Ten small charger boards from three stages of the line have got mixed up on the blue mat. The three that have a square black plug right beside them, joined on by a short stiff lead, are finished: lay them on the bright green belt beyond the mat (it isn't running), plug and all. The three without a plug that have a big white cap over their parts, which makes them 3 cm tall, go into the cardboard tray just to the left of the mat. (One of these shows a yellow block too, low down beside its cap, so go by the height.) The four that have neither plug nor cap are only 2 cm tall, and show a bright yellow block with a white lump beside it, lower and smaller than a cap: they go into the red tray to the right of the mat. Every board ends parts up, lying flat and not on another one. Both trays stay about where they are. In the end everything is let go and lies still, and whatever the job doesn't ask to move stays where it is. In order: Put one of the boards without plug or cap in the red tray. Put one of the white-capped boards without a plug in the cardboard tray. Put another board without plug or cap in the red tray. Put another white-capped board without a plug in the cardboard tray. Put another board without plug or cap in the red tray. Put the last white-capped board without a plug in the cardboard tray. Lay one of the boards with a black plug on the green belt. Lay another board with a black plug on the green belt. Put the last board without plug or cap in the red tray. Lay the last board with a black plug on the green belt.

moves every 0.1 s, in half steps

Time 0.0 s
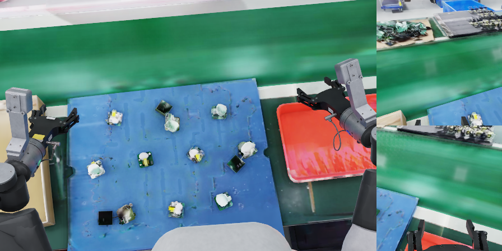C573 R574740353467559573592501540070e586729231 L418737333512559580599498487071e436726209

R486500495498494498500
R473500489499490494500
R453500483495482493500
R438502476491476493500
R436498478493474493500
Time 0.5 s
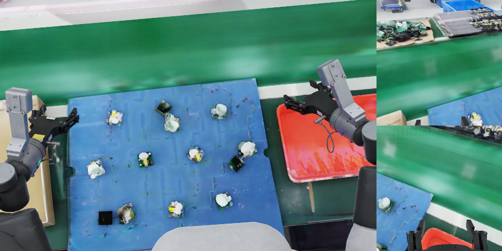C573 R564740349460564565585500552070e591727232 L418737333512559580599498487071e436726209

R436498478493474493500
R436500478493476493500
R436498478493474491500
R434498475493474491500
R438498478493474491500
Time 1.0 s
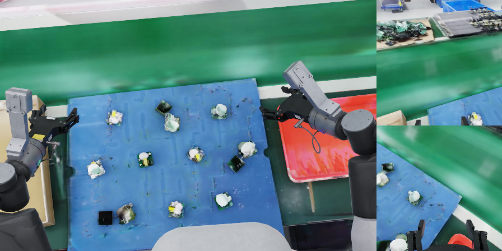C573 R547741343451571550571500570070e597724239 L418737333512559580599498487071e436726209

R436498478493474491500
R438498480495474491500
R436498480495474491500
R436498478495476489500
R436498478495476489500
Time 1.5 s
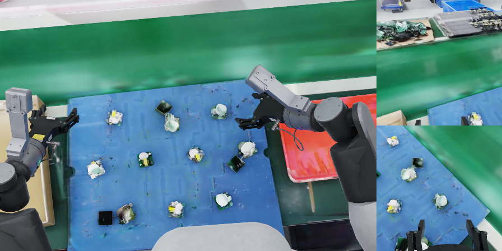C573 R531741337447578534554500584070e601720251 L418737333512559580599498487071e436726209

R436498478495474489500e518468562
R438498480497474490500e517464568
R441498484499474488500
R439498482497474490500
R438496480497476490500
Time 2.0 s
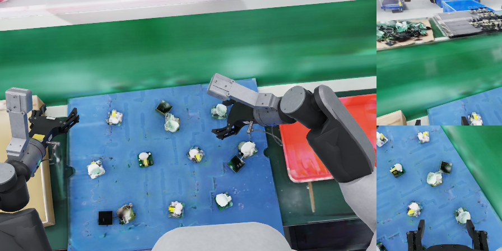C573 R515741331448583518533500594070e602713266 L418737333512559580599498487071e436726209

R434496479499476490500
R432496479499474490500e479460572
R434496479499474490500e477454574
R439496484501474488500
R435496482501474488500
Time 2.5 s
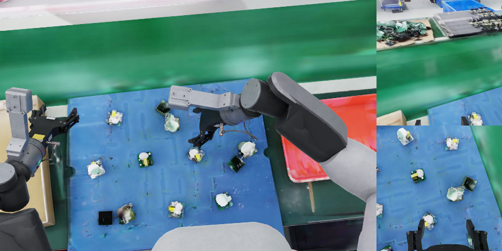C573 R499741325453588505511500599070e595705282 L418737333512559580599498487071e436726209

R432496479501474488500
R432496479501474490500e450452559
R432498479501474490500e448448557
R439508486505476488500
R441514482503478490500
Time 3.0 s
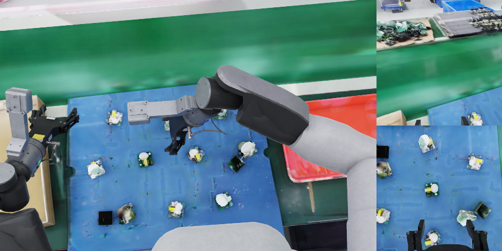C573 R483743319462592496489500599070e582696294 L418737333512559580599498487071e436726209

R461512486501486494500
R473516491500490496500e476476518
R479522492500490496500e482476516
R482522496503492494500
R484518496502494496500
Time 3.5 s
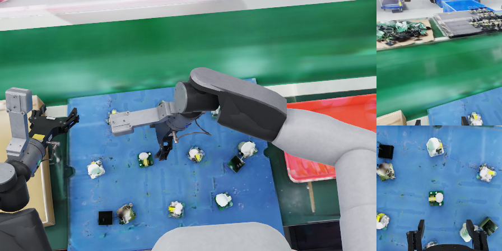C573 R476747317466594493481500598070e575692298 L418737333512559580599498487071e436726209

R486514495502494498500
R490512497
R492512499e495488506
R496514498e497488506
R500512502
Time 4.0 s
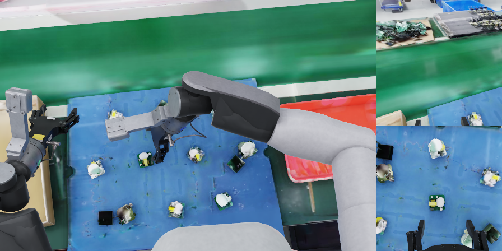C573 R474750316466594493479499598070e573691298 L418737333512559580599498487071e436726209

R500514502500498498500
R498510500
R498504498
hold
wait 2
R487512487
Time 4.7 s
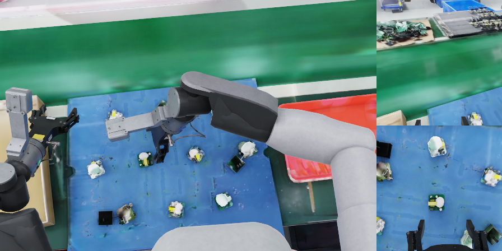C573 R474752316467594493478499598070e572691298 L418737333512559580599498487071e436726209

R474522475
R469532467
R471536469
R482552480
R491558491
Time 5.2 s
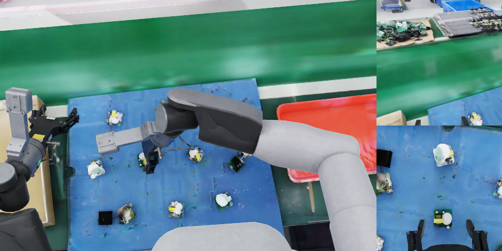C573 R468761311467594493478499597070e567696295 L418737333512559580599498487071e436726209

R498544496
R498530496
R498526498
R498518498500500500460
R498508498500500500460
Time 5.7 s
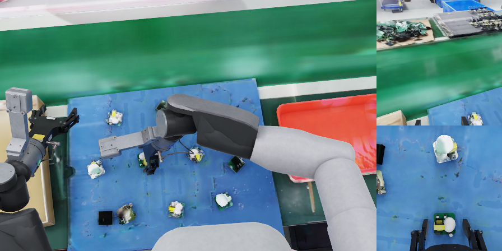C573 R468768311467594493478500598049e566699294 L418737333512559580599498487071e436726209

R498502498500500500460
R500502498500500500461
R500502498500500500465
R500502498500500500465
R500502500500500500465
R500490500
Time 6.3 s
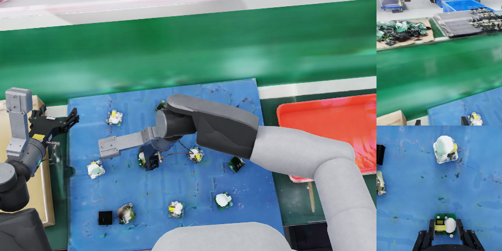C573 R468768311467594493478500597036e566699294 L418737333512559580599498487071e436726209

R500478500
R500462500
R500454502
R500470504
R500488504
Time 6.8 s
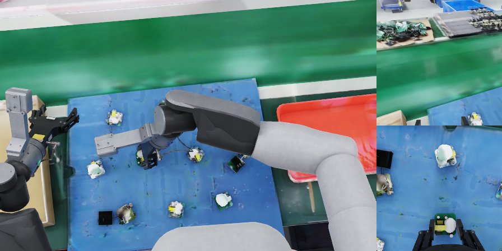C573 R467761310467594493477499597036e567696295 L418737333512559580599498487071e436726209

R502498502
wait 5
R508486503 L510502501498504502500
R516474504 L518504502497508506500
R537468508 L532504505495512506500
R555470509 L542504506494516501500
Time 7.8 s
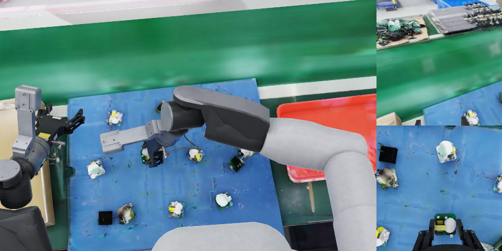C573 R473756311467594492477500597036e572694296 L423738334515562577598500481071e434725209

R569480513 L546504506494518501500
R571486513 L544506506492518503500
R573494513 L544508506492518503500
R573498513 L542506506494518503500
R573502511 L542508504492518503500
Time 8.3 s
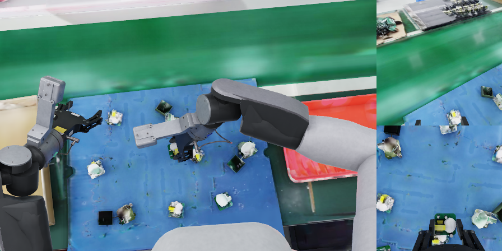C573 R490753314467594493478499597036e588691295 L435739335526567570594500465071e427723213

R573502509 L544508506492518503500
R573502509 L543508508494518503500
R573502509 L544508506494518503500
R573502509 L542508506493516505500
R575502509 L542508506493516505500
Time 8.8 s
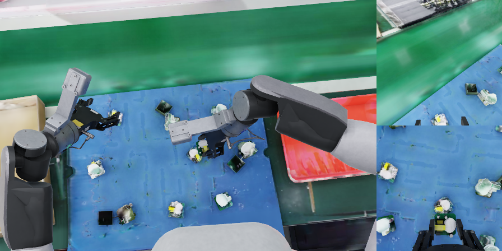C573 R508753316467594493477499597036e603687289 L446741336534572561587500451071e422720219

R575502511e557470473 L544508506494518503500
R575502509e555468473 L542506506493518505500
R577502514 L540506506493518505500
R575502511 L542506506493518505500
R575502509 L541508508493518505500
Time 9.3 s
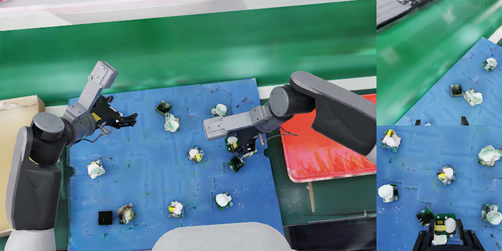C573 R527753319467594493477499597036e616681282 L457743337540576550578500438071e418717228

R573502509 L544506506493518505500
R573502509 L542506506493516505500
R575502509 L541506508495516506500
R575502511 L541508508495518508500
R575504511 L544508506495518508500
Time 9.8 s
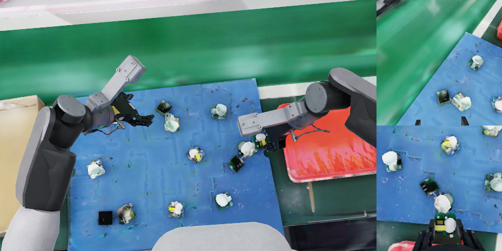C573 R545753321467594493477499597036e625676273 L468745339543581540568500426071e416714238

R575504509 L544504506495518506500
R575502509 L544504506495518506500
R575502509 L543506508495518506500
R575502511 L545506508495518506500
R575502509 L545506508495518508500e499472548
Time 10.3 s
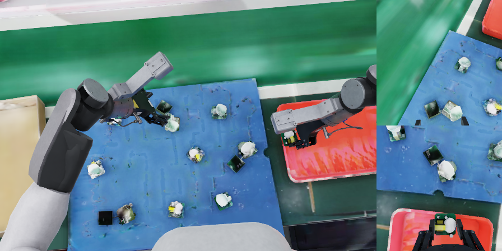C573 R563753323467594493477499597036e631672265 L479747340545585529555499417071e418710249

R575502509 L545504508497518508500e499468550
R575502509 L539506510497518508500
R575502511 L541506508497516508500
R575502511 L544506506497518508500
R575502509 L546506506497518508500
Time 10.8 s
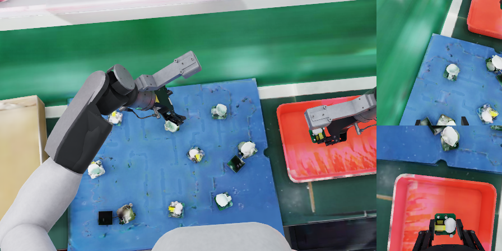C573 R581753326467594493477499597036e634669260 L490749341542588519542500409071e420704260

R575502509 L543506508497518508500e513466550
R575502509 L546504506497518506500e513462550
R575502509 L537506512499516510500
R575502509 L541506510499518510500
R573506509 L546506506497518508500
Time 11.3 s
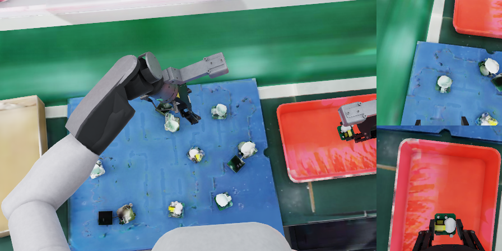C573 R600753328467594493477499597036e635667258 L501751343539592511527500404071e426697271

R567508509 L542504506497516506500
R544508506 L528502505500510504500e513468529
R532512505 L520502506500508504500e507466527
R526516503 L511504509501508508500
R528518501 L518504506500508504500
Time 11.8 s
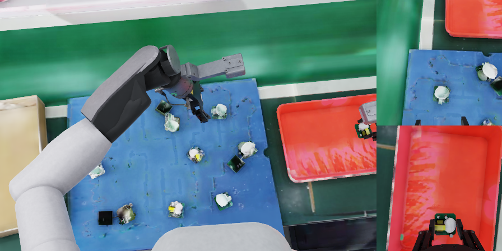C573 R611755330467594494478499598036e634668259 L508752344536593506518500402071e430692277

R522516500e495496514 L520502502500508502500
R518514502e497494514 L512502503e507478515
R510504505 L508500501e501476512
R504506504 L500500504502504504500
R502512502 L502502504
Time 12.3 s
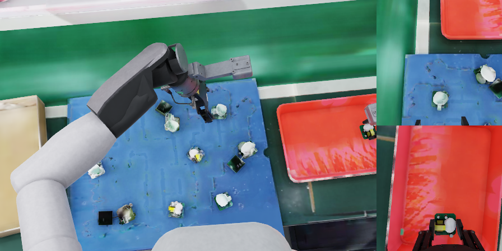C573 R614758330467594493478499598036e634667260 L510752344535594505514500401071e432688280

R504514500 L506502503500504502500
R504514500 L508500501
R504516500 L508500503500504502500
R502514500 L508500501e505480511
R500508498 L504500500e501482508
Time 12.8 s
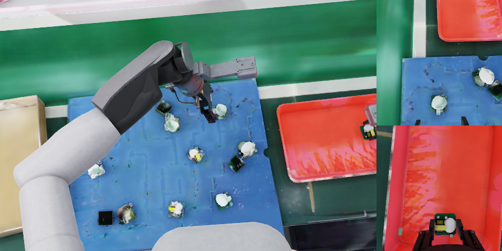C573 R616760330467594493478499598036e633668261 L513753344535594503511499401071e434686282

R498504500 L496500504
R498504500 L496500504
R498504500 L498500504
R498504500
R498504498
hold
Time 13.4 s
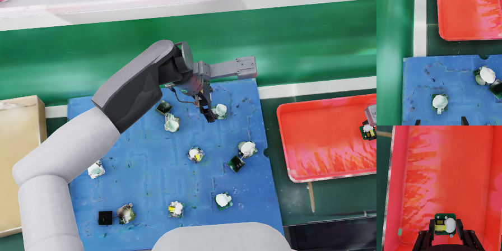C573 R615760330467594493478499598036e633668262 L512753344534594504511500401071e434685282

hold
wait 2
R500510500 L512514501
R500518500 L524528502
R500522500 L530540499
R500522500 L526544499
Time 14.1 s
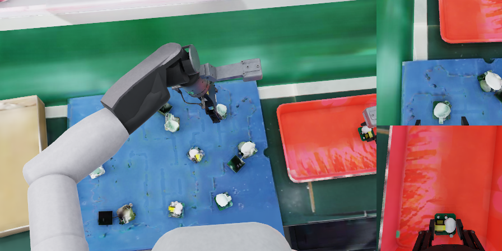C573 R616764330467594493478499598036e633669263 L516758345534594504511500401071e438688283

R500526500 L518548498
R500530498 L512552497
R498520498 L506534497
R498514498 L504524496
R500512502 L502520500
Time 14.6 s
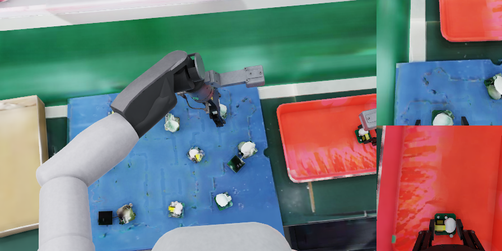C573 R616768330467594493478499598036e632671264 L519766345534594504511500401071e442691282

R500508500500500500519 L500516498500500502460
R498504500500500500519 L500506498500500502460
R498500500500500500516e497492506 L502502498500500500460
Re497492506 L500500498500500500460
R502496502 L500500498500500500464
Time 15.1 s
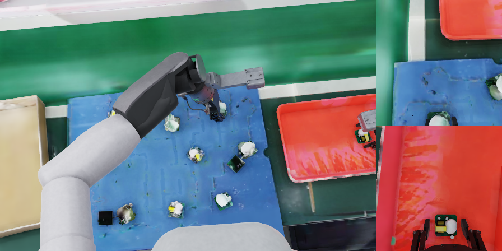C573 R615769330467594493478500597053e631670265 L519768345534594504511500401036e443691282

R500498504 L500500498500500500464
L498502498500500500464
R500486502 L498490498
R500474502 L500476500
R502462502 L502462500
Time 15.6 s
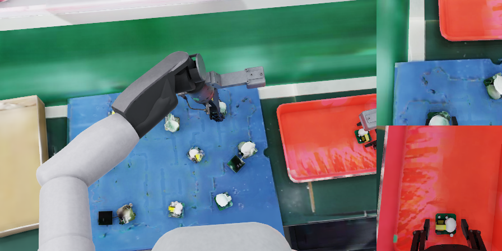C573 R615767330467594492477500597053e632669264 L519765345533594504511500401036e442691282

R502454504 L502454500
R502470504 L500470500
R502486504 L500488502
hold
hold
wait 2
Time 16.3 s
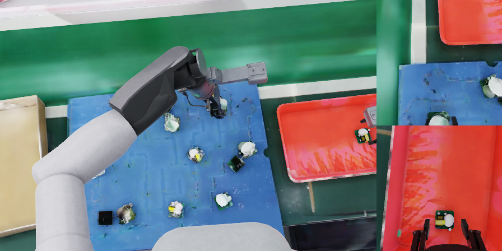C573 R616762330467594493478499597053e633667262 L519760345533594504511501401036e441688283

R494486501500500502518 L496486498
R488472501500500502518 L494472499
R467464505500502502511 L482456498500498500490
R449464505500504504500 L472448497
R435472506499502506500 L456452496500496498490
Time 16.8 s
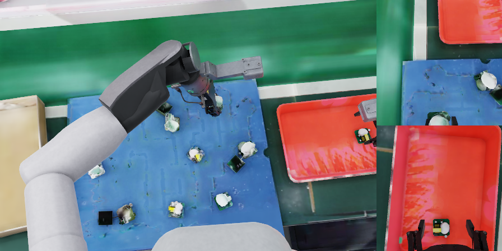C573 R608755331465593493480500598070e634666261 L514752344534594504513499401036e435685283

R433482503499502506500 L448460495500494498490
R429490505499502506500 L440476492500494500490
R425496505501502506500 L439484490502494500490e446478481
R423500505501502506500 L435492490e444480476
R425500503499502506500 L428498493502494502490
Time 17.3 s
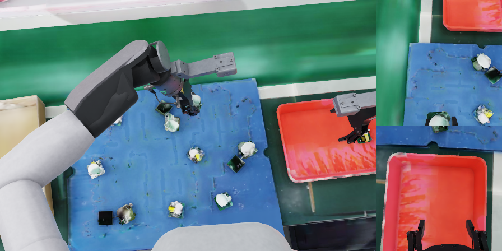C573 R591753332460591494484499599070e633666262 L499747342534594506518500402036e422681278

R425500503498502504500 L433500489500494502490
R423500505500502504500 L435500488500494500490
R423500505499502506500 L437500488500494500490
R425500503499502506500 L435502488
R425502503499502506500 L437500488500496500490
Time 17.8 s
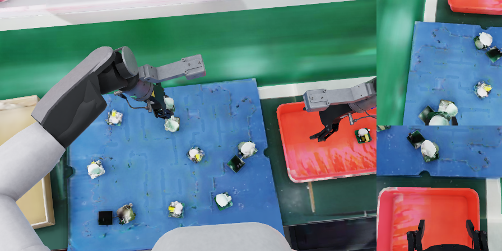C573 R573753333456590495487500599070e631668266 L482747340533594508522500403036e411680270

R423500503499502506500 L435500488500494500490
R423500503499502506500 L437500488500494500490
R423500503499502506500 L437502488498494500490e465482466
R426502501499502506500 L435502488498494500490e467480467
R426502501499502506500 L431500491502494502490
